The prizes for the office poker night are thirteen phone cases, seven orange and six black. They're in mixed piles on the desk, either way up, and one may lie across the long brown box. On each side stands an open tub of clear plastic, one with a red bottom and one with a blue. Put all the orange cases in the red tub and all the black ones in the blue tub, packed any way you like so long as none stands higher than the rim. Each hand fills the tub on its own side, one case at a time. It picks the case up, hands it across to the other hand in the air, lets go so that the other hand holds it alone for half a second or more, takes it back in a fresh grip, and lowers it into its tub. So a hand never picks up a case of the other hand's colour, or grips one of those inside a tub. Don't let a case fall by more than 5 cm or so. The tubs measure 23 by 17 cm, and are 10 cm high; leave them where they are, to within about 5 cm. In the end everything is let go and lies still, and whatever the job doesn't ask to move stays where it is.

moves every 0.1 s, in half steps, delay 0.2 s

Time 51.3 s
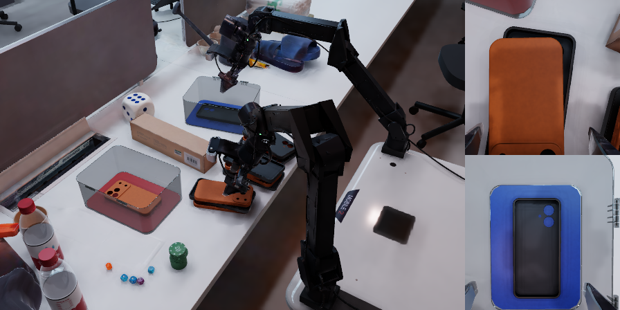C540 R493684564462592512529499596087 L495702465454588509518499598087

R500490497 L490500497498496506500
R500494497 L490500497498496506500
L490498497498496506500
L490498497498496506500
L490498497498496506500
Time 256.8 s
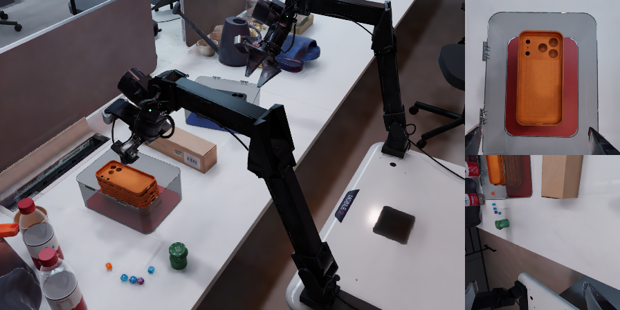C540 R512655518454571447537570561088 L438670457458587524547499588087

L504492495
L504492495
L504492495
L504492495
L504492495
L504492495
L504492495
L502494497
L501496498
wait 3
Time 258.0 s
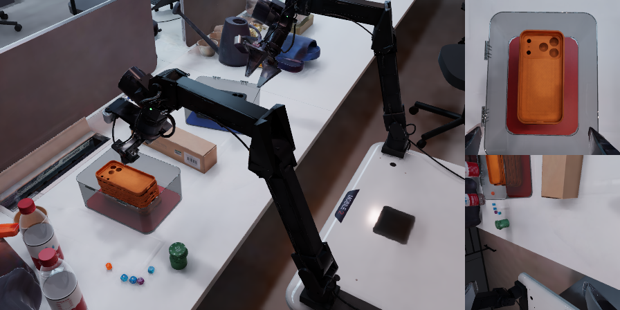C540 R512655518454571447537570561088 L438669457457587524547499588087

hold
hold
hold
hold
hold
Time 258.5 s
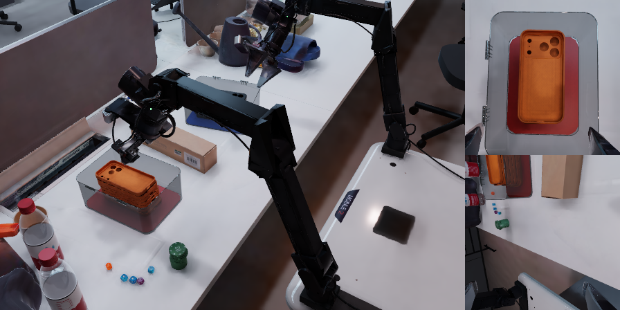C540 R512655518454571447537570561088 L439669457457587523547499588087

hold
hold
hold
hold
hold
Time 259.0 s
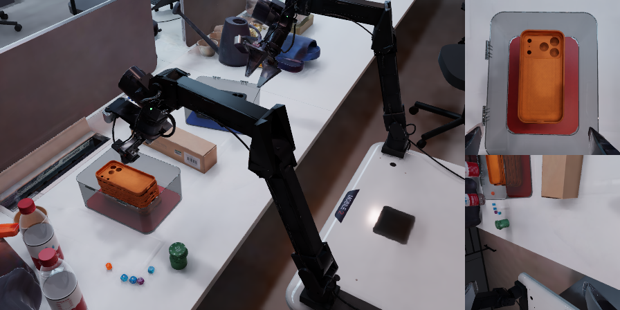C540 R512655518454571447537570561088 L439669457457587523547499588087

done
